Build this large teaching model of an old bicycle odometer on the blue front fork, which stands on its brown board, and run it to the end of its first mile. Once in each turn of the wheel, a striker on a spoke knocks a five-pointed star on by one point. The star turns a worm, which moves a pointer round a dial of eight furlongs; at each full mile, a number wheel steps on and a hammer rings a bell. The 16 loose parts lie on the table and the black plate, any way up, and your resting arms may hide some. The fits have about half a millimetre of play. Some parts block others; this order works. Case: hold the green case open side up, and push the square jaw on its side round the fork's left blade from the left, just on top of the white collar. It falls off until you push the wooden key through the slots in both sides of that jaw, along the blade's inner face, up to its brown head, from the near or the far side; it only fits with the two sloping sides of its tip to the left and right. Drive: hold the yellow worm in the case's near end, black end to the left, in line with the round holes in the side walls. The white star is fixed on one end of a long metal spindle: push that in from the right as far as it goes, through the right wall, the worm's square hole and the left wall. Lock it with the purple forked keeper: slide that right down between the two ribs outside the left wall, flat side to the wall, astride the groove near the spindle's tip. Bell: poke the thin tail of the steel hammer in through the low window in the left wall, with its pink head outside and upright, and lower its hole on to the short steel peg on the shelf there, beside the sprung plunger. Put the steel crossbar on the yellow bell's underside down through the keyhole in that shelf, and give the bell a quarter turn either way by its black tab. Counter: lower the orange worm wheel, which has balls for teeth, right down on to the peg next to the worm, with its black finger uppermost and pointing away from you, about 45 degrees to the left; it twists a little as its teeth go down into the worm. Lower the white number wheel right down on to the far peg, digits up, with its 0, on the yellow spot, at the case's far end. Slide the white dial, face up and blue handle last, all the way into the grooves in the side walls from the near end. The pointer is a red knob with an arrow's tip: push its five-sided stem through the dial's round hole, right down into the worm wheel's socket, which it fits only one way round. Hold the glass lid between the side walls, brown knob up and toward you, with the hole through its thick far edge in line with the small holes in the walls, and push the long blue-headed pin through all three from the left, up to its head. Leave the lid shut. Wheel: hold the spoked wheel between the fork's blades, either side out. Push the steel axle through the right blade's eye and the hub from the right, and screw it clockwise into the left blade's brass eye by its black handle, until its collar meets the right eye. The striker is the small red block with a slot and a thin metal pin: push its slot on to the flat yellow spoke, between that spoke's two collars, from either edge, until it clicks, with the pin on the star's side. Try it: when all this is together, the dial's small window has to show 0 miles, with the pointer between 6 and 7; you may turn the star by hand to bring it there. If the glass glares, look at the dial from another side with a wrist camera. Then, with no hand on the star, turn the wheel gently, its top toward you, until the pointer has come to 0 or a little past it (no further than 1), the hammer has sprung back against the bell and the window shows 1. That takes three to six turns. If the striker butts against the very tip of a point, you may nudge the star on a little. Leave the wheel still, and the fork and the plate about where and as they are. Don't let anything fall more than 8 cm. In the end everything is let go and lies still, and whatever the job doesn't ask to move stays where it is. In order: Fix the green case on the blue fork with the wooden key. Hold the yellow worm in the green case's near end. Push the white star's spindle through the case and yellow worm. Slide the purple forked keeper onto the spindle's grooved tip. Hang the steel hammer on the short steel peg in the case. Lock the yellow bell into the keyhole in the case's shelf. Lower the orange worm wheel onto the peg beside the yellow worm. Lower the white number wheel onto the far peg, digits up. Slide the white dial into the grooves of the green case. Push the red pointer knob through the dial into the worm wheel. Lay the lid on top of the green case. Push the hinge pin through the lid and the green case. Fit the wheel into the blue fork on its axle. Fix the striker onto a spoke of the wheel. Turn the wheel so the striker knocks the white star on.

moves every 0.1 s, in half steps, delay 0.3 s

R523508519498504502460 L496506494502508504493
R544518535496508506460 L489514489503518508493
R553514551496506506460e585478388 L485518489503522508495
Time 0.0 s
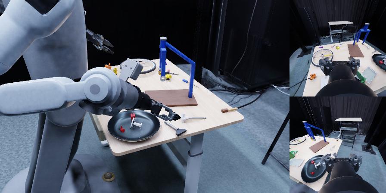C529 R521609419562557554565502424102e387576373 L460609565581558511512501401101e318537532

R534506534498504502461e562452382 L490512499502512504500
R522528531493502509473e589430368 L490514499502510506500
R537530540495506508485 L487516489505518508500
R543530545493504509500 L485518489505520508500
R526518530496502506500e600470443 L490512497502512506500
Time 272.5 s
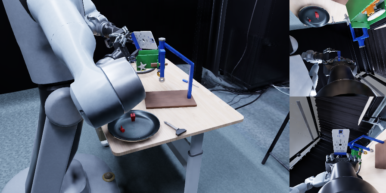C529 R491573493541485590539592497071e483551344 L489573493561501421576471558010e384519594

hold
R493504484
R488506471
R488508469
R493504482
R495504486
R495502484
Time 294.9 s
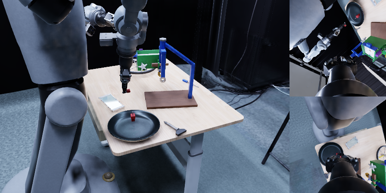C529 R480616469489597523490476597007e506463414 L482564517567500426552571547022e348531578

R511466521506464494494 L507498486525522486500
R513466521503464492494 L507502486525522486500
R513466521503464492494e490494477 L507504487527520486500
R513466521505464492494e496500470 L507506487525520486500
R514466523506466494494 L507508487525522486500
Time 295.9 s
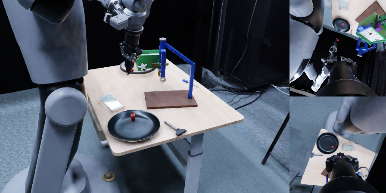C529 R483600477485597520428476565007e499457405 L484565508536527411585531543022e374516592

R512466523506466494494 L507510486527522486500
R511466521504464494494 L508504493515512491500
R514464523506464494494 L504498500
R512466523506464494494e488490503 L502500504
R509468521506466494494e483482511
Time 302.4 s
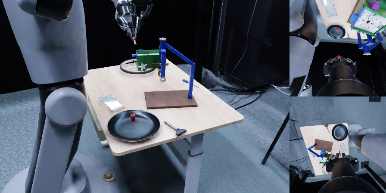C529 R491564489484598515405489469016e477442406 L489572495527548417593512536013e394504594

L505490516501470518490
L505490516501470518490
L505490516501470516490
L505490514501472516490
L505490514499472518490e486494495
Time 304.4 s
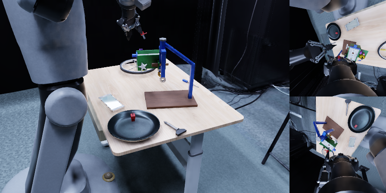C529 R482578507494587548429530436000e489448407 L497572514548582470482543589013e390486588

R468538530521476489500 L512520523501470518490
R466538528519474491500e558558532 L512522523501468518490
R470538528519474489500e564568528 L514524523503468518490e556462470
R472534534521478489500 L512526523503470518490e558466470
R472536534521476489500 L512528525501470518490
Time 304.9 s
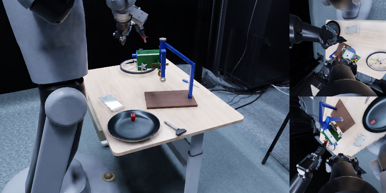C529 R475586517491577564451552430000e501458416 L499578519539590483451536579013e403474582

R474536532521476489500e548576531 L512530525501468518490
R476536532521476489500e551586521 L514528523501468518490
R476532536521478489500 L513524521501470518490
R482532531517480489500 L514522523503472516490
R487524521512486493500e519548517 L511514517503482510490
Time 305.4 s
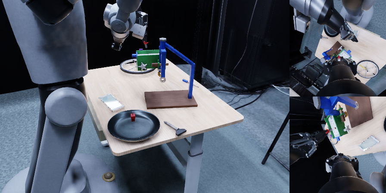C529 R467594526483564575476571434000e513474425 L500586524525597494425524561013e417468576

R497512508506496498500e516534495 L509516515501482510490
L509518515501478512490
R498498502 L511516515501480510490
R498496502 L509506509500488504490
R498496502 L507506510500490504490
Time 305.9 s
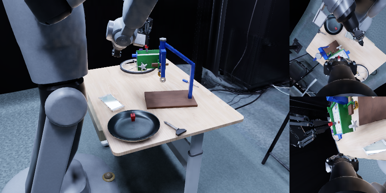C529 R464600531477556579489579440000e519486430 L501591528513599499411512544013e428468573

L505508510502490506490
L507508510502490506490
Re505508490 L507508508500490506490
Re505508490 L507508510500490506490
L507508510500490504490
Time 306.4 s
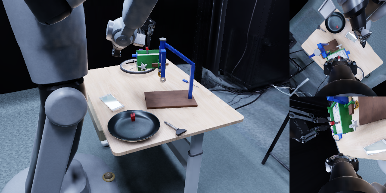C529 R464599531477556580489580441000e519487430 L502594530506600500406506534013e433470571

L505504508500492502490
L502502506
L502500504
L502500504
L502500504
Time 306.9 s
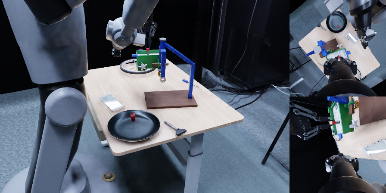C529 R464599531477556580489580441000e520488429 L503596531502600500404502527013e437471570

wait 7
L500502502504502500490
L500504502506504500490
hold
hold
hold
hold
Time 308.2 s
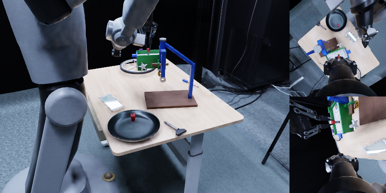C529 R464599531477556580489580441000e520488429 L503596532502600503404501528013e438470569

L498504498
L498508498
L498510498
L500510500
L500510500
L500510500
L502508500
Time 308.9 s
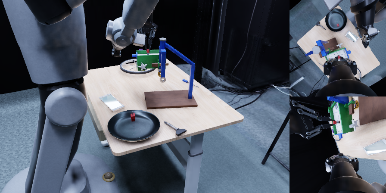C529 R464599531477556580489580441000e520488429 L503598532503600503404502528013e438471569

L500510500
L500510500
L500510500
L500510500
L500510500
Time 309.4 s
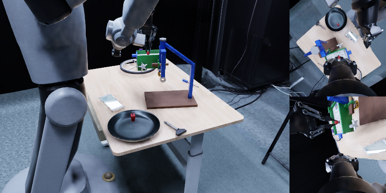C529 R464599531477556580489580441000e520488429 L503600532503600503404502528013e440472570

L500510498
L500510498
L500500500
hold
hold
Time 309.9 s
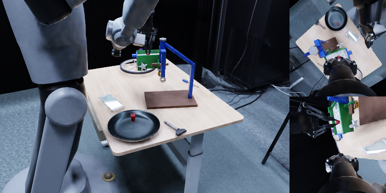C529 R464599531477556580489580441000e520488429 L503602532503600503404502528013e441473570

hold
L500502500500500500514
L500502500500500500513
L500500500500500500510
hold
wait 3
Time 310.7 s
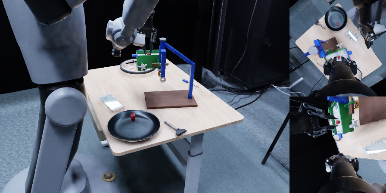C529 R464599531477556580489580441000e520488429 L503603532503600503404502528024e440473570

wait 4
L498466498
L496434498
L475446510494498502540
L445474524491496509540
L432488529491496513540
L436490526491496511529
L434496528491494511517
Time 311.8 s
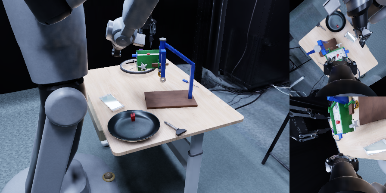C529 R464599531477556580489580441000e520488429 L500593534501600501404501527045e433469571

L432498531491496511507
L455498519492498507500
L457498519492496507500
L442496526491496511500
L434496530491496511500
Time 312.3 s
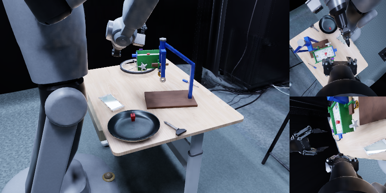C529 R464599531477556580489580441000e520488429 L484591541492599493403494524083e417471578

L457498519494496506500e462502504
L455504513492494507500e462504504
L439506518489492509500
L429508521487490511500
L457506513490494507500
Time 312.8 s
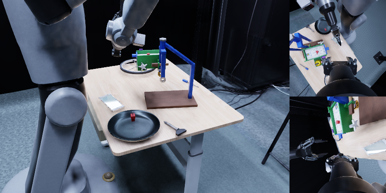C529 R464599531477556580489580441000e520488429 L471590547485598486403488521083e406474582

L464524496488486503500e464512504
L453540489486478501500e448524507
L453538487486482503500
L474542474488480499500
L490552465490474495500
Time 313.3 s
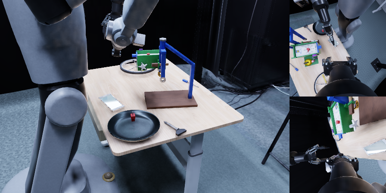C529 R464599531477556580489580441000e520488429 L458593550483595474402485512083e394479585

L486548463490478497500
L492546462490480495500
L499552458491478493500
L497552456492478495500e487536509
L497552454490478495500e487536509
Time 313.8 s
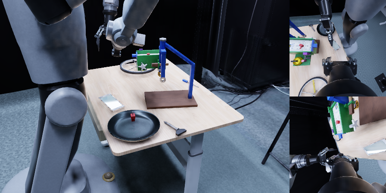C529 R464599531477556580489580441000e520488429 L453605543492592462401489493083e384489588

L497556454490478495500
L495552454490480497500
L497552454490478495500
L499554454491476493500
L495552454492478495500
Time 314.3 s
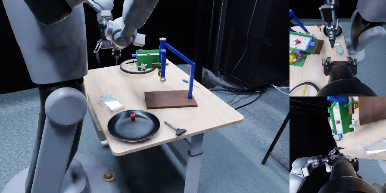C529 R464599531477556580489580441000e520488429 L455619533507589455404494473083e378501591

L497550454490478495500
L501550456490478495500
L501544460492480495500
L500528476496490496500
L497522478496492498500
